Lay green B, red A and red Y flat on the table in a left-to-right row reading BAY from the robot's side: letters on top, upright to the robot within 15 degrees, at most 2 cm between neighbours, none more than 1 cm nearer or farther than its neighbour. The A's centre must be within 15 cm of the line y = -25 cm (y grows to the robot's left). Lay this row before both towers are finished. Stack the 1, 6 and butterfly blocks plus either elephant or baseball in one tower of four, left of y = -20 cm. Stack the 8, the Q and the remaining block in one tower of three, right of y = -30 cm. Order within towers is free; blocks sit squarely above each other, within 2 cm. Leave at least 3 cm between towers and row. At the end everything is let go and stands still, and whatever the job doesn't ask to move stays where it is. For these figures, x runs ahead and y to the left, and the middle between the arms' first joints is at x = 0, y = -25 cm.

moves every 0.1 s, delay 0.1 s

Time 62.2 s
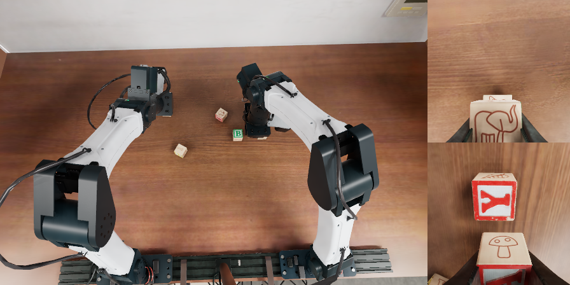C569 R532684331500600503503503400029 L461675353506580559600498492029

R498527500497500497490 L500517502497500501490
R500530498495500497490 L500515502
R503527497495501497490 L500510503
R504523498496501497490 L500506503
R504519497496501497490 L500503503
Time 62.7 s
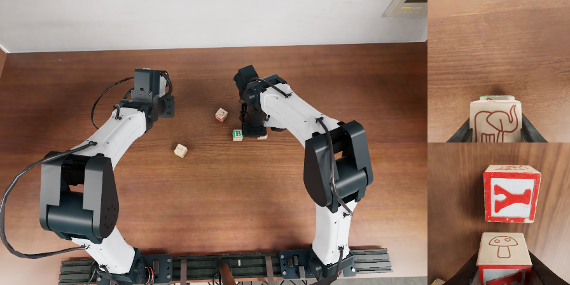C569 R530689333500600504504504400029 L461680353506582557600498492029

R504517497496501497490 L500502503
R504517496496501497490 L500502502
R504516497496501497490 L500502502
R504516497496501497490 L500501502
R504516497496501497490 L499501502
R504512498497500498526 L499501502500500500526
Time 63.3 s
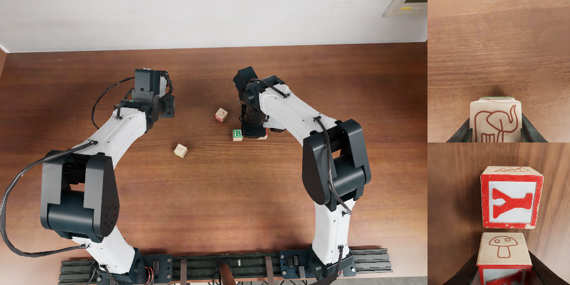C569 R531691332501600502503502400029 L461681353506582557600498492029

R503505499499500498526 L500499502500500500526
R502501501500500499521 L500498502500500500521
R502500501 L500497503
R502500501 L500497503
L500496503
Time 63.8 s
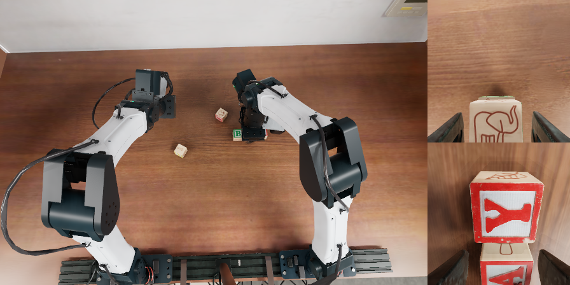C569 R531693332502600500503500400054 L461682353506582556600498492054

R499489506503500501500 L500485506504500500500
R497478510506500502500 L501474509506500499500
R496466511509498503500 L501467507507500499500
R496455510511496503500 L501461504508500499500
R494445513513484501500 L503449496507502499500
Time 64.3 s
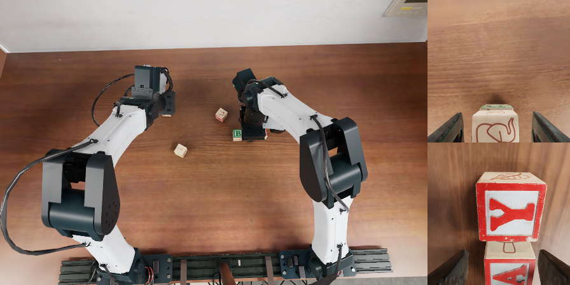C569 R531691333502600502504502400054 L461678355506581559600498492054

R491439516514472498500 L505437492507503499500
R487449517511460493500 L511444476502508500500
R486460513508452489500 L516458461496512500500
R486469513507447487500 L521482445491516501500
R487478513505445486500 L523498438490519501500
